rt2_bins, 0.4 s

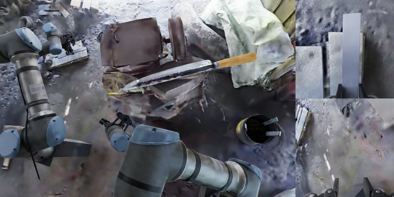R 208 178 352, 22 54 -81, -29 -75 -59, 42. L 660 753 76, -1 1 -100, -85 -53 0, 28. Camera 162 -217 1431, 21 21 -96, 30 -95 -14

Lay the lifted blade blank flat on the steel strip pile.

0 128 128 128 128 128 128 132 128 127 128 128 128 128 255
